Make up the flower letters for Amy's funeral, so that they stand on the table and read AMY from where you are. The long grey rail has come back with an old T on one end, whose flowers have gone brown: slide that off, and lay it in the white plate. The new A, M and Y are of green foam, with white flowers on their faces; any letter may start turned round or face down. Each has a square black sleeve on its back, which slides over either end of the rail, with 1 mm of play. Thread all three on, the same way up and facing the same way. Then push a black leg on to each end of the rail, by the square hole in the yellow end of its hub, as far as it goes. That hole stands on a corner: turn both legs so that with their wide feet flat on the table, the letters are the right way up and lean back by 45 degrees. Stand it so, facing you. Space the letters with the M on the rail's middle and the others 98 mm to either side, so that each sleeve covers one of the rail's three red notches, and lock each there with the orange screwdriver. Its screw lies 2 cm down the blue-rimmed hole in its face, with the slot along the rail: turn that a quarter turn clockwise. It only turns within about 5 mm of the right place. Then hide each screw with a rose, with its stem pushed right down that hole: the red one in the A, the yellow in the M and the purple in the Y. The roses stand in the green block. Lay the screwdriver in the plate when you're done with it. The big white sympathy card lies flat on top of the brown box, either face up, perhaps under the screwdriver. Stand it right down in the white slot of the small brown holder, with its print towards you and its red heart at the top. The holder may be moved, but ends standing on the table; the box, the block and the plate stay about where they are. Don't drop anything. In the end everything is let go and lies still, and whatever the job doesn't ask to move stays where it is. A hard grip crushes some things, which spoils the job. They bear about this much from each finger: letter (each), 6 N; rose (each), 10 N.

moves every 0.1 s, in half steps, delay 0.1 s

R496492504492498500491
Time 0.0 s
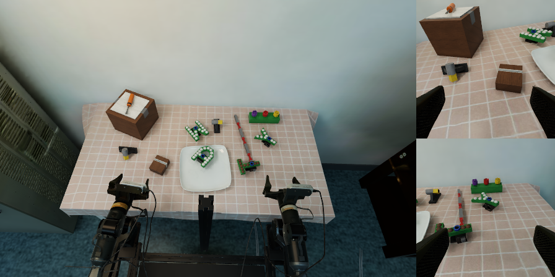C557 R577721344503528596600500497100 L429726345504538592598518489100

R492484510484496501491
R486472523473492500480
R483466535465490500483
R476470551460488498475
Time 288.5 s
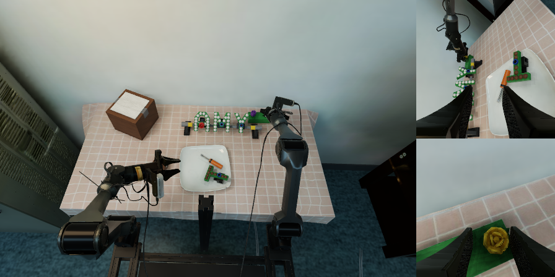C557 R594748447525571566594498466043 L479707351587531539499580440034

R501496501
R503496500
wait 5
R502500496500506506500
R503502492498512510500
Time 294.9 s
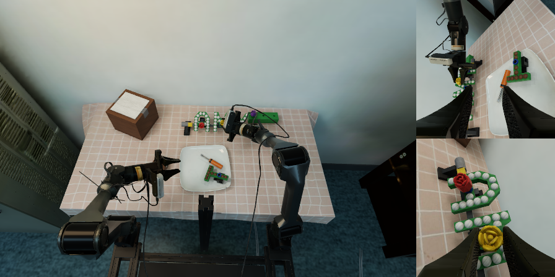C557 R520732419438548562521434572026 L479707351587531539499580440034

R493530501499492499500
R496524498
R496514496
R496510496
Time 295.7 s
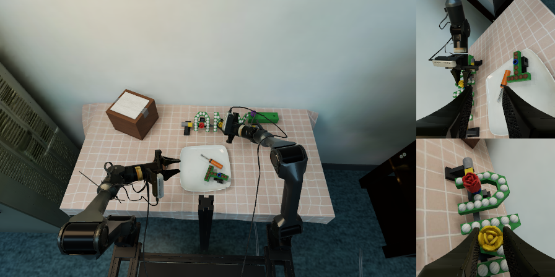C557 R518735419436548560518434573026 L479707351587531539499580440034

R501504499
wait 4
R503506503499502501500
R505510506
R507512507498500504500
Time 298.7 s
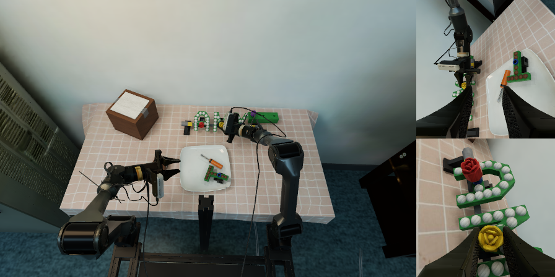C557 R519740423435548559519435574026 L479707351587531539499580440034

hold
hold
hold
R500502500499500501518
R500502500499500501518
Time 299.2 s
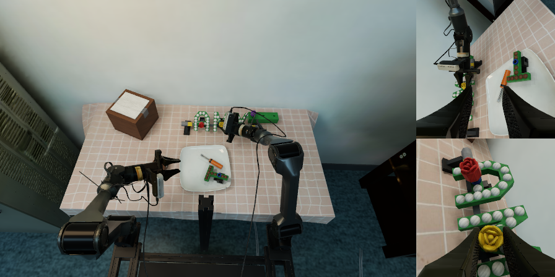C557 R520741423435548559519435574034 L479707351587531539499580440034

R500498500501500501509
R497494500
R496492498
R496494498
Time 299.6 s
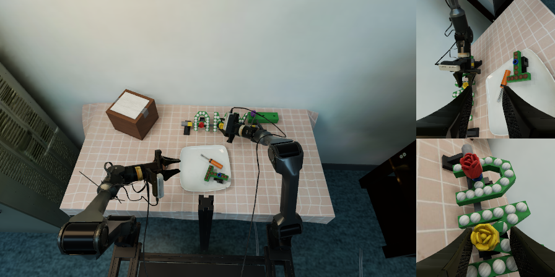C557 R520741424436548559520435574043 L479707351587531539499580440034

R496496498
R497496497
R514484482
R531474466
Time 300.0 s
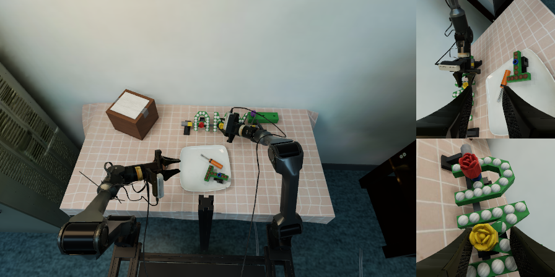C557 R521741422436548560520436574043 L479707351587531539499580440034

R561454469503504500500
R583438478509510498500
R604428525517522495500
R615424563523532493500
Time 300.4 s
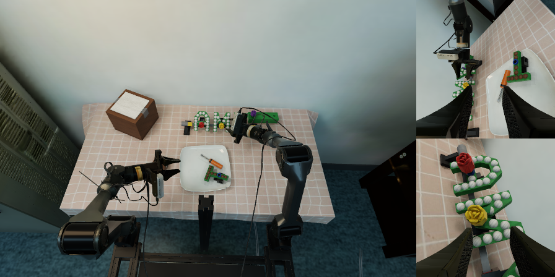C557 R533732421440546565525433570043 L479707351587531539499580440034

R625424586526540490500
R636418595526546490500
R645414590523550490500
R651412582523550490500
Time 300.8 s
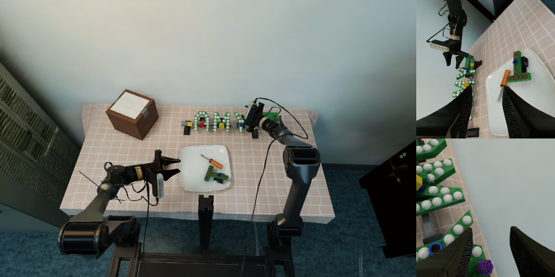C557 R557719438462537585536422550043 L479707351587531539499580440034

R655414569519550491500
R660414560519550491500
R668438547507556493500
R674462542499562496500
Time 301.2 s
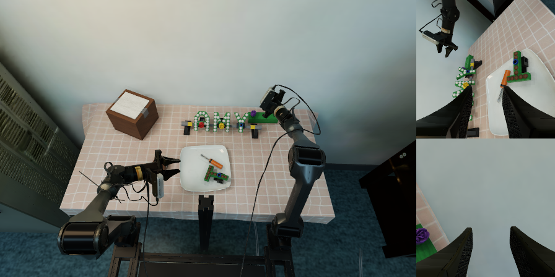C557 R581706447486529595543416532043 L479707351587531539499580440034

R667528526476566503500
R658586513456568511500
R615612495447554519500
R560606486449532522500
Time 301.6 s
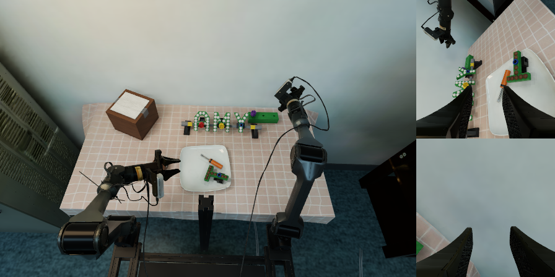C557 R608716449520548586558424529043 L479707351587531539499580440034

R525618474440520533500
R476618471438502548500
R439622463435490559500
R397594464446468565500
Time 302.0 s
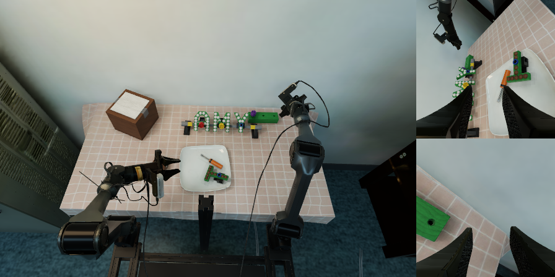C557 R606733445510573567574449545043 L479707351587531539499580440034

R370562467457456569500
R361520472476446565500
R361490475487442563500
R388476478496450552500
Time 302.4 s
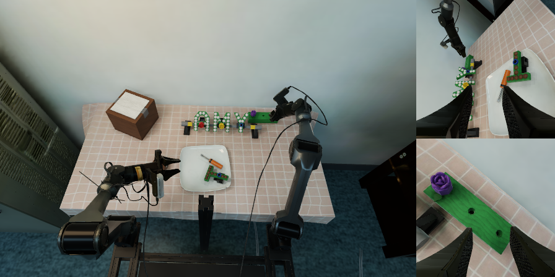C557 R581739440460578549569491571043 L479707351587531539499580440034

R413470479501458543500
R451480485502474526500
R478490490501486513500
R493498493498494504500
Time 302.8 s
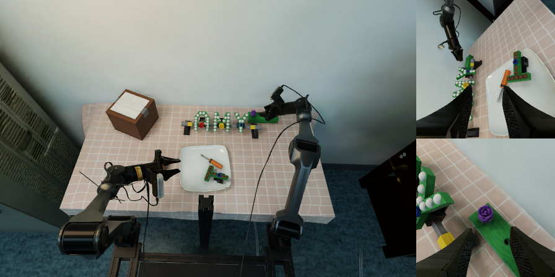C557 R572736439444570544561498579043 L479707351587531539499580440034

R497500494
R497502494
R497502494
R497502494
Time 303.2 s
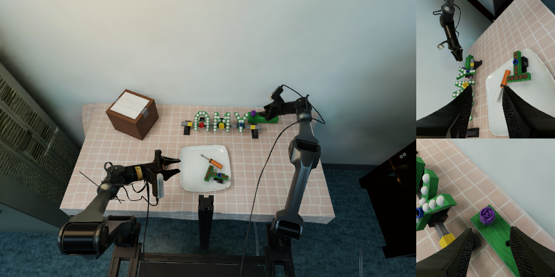C557 R572736439444570544560499580043 L479707351587531539499580440034

R499502496
hold
hold
hold
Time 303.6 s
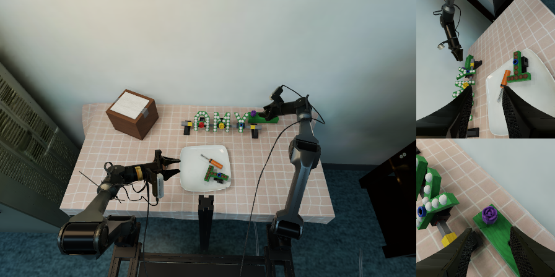C557 R572736438443570543560500580043 L479707351587531539499580440034

R487516509500508500500
R472530517501516499500
R463546525500524497500
R452546533503528497500
R457532536504520499500
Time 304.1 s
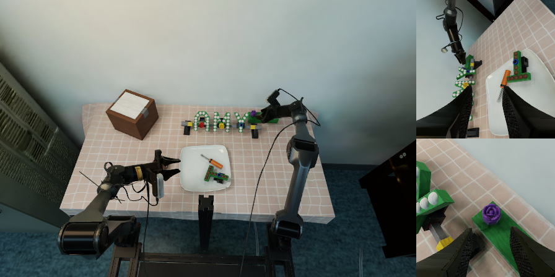C557 R568745440448572546566500575043 L479707351587531539499580440034

R466524537504512499500
R476518530503506500500
R485518525
R492512515
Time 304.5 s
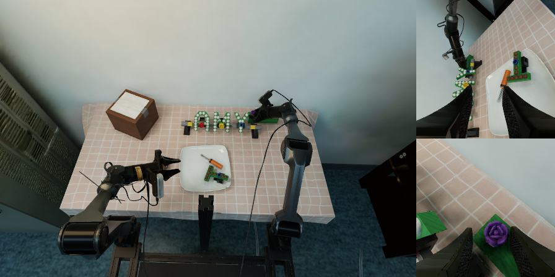C557 R563749444450572548569500572043 L479707351587531539499580440034

R497502511
R497498508
R497496508
R498498507
R498498507
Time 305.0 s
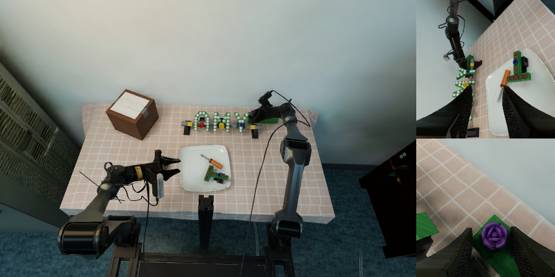C557 R563749445450571549570500572043 L479707351587531539499580440034

R497498506
R498498504
hold
hold
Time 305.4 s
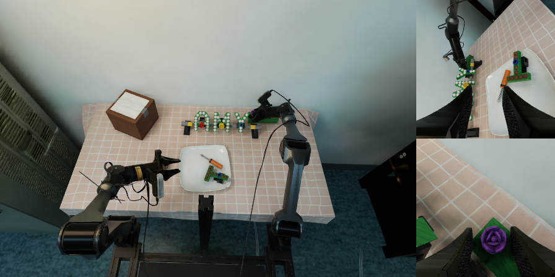C557 R562749445451571550570499571043 L479707351587531539499580440034

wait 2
R504498499504486502500
R506496497506474503500
R503494494507466505500
R503496489504466507500
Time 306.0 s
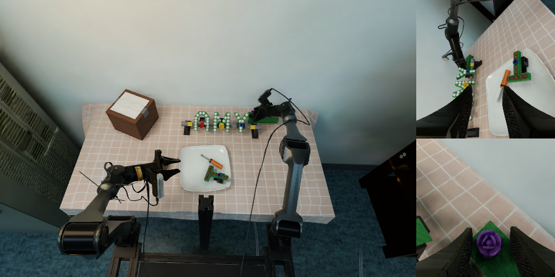C557 R563748447446570548563496577043 L479707351587531539499580440034

R503498489501478507500
R501498489500486506500
R498498491498494504500
R496498493498496504500
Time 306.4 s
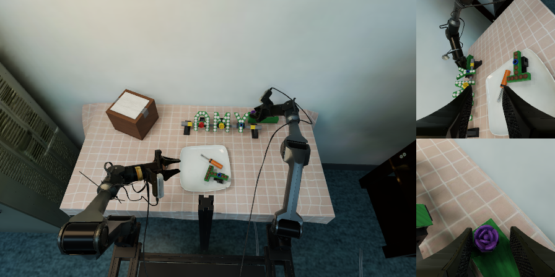C557 R563748446442568544557496582043 L479707351587531539499580440034

R496498493
R496498493
R497500494
R500500497
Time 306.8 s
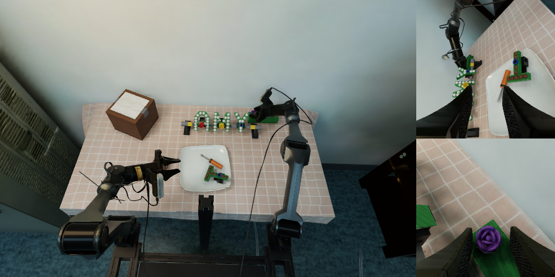C557 R563748446440568543556497583043 L479707351587531539499580440034

R501502499
R501502499
hold
hold
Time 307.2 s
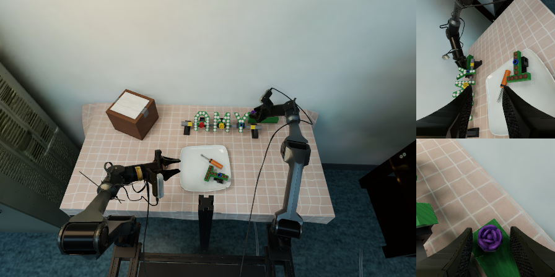C557 R563748446440567543556497583043 L479707351587531539499580440034

hold
R500500500500500500481
R500500500500500500481
R500500500500500500491
hold
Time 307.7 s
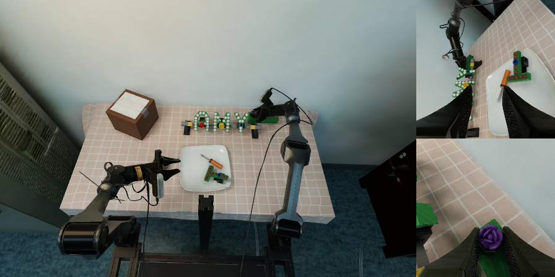C557 R563748446440567543556497583026 L479707351587531539499580440034

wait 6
R500486500
R503474500501500499500
R503460500501502499500
R503450500501506499500
R504432502503516497500
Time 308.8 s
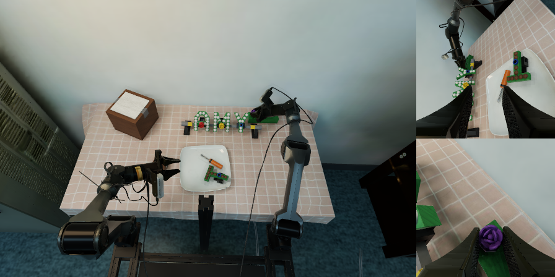C557 R563745446439567543556498583026 L479707351587531539499580440034

R504420504502524496500
R532416511506540486500
R560414521511554476500
R602412529523558463500
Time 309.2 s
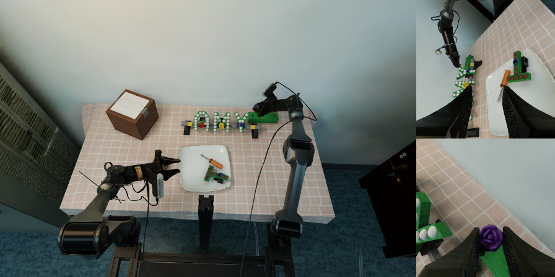C557 R569731447455570556572492568026 L479707351587531539499580440034

R636410533532558452500
R647398531539552448500
R650384525543548447500
R639364516549540447500
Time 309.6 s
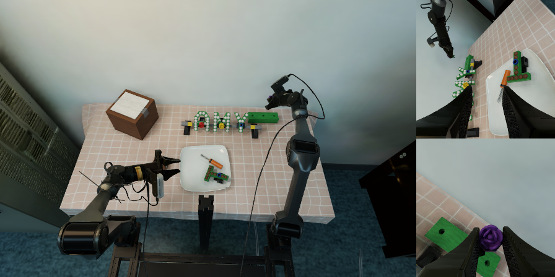C557 R589719451488567573581464547026 L479707351587531539499580440034

R627348509553534449500
R602330499557526450500
R585318493559520452500
R559308481562512452500
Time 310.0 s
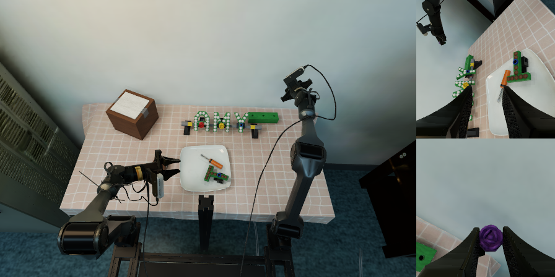C557 R610692452518541589570431517026 L479707351587531539499580440034

R541302474562504452500
R512302462562494452500
R488302454562488452500
R444358459550472451500
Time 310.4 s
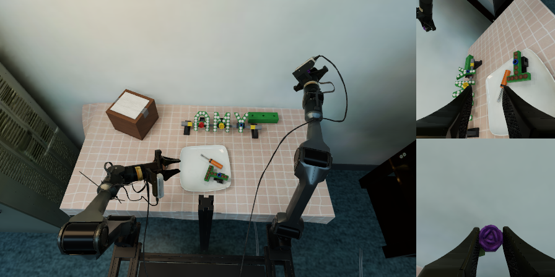C557 R615666449524511596553415496026 L479707351587531539499580440034

R405414467540456452500
R383508488516450464500
R381576503498450477500
R384616503485452487500
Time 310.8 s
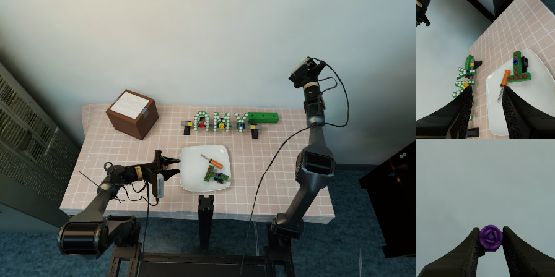C557 R601662447503496600535406495026 L479707351587531539499580440034

R382630502479452492500
R380638490478452496500
R379640480475452499500
R380636466473450503500
